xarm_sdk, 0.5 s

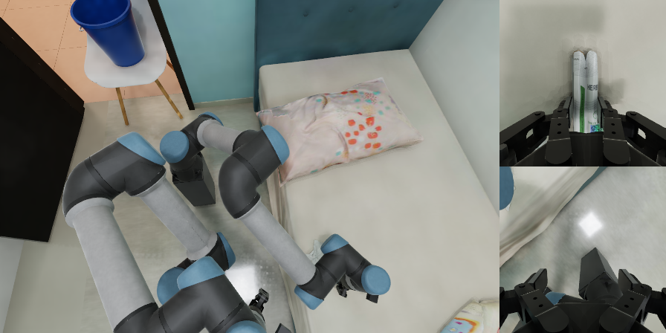R 218 -336 764, 2 1 -100, -66 -75 -2, 85. L 579 -300 472, -1 0 -100, -52 -85 0, 29. Camera 235 -224 1492, 5 39 -92, 99 -13 0
right.set_servo_cartesian([218.5, -336.3, 764.4, -179.0, -0.5, -41.2])
right.set_gripper_position(849)
left.set_servo_cartesian([579.3, -299.7, 472.0, -180.0, 0.4, -31.5])
left.set_gripper_position(286)

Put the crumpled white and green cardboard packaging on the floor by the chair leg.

right.set_servo_cartesian([218.6, -336.3, 764.5, -179.0, -0.5, -41.2])
left.set_servo_cartesian([559.3, -274.4, 546.2, -179.9, 0.5, -28.5])
left.set_gripper_position(5)
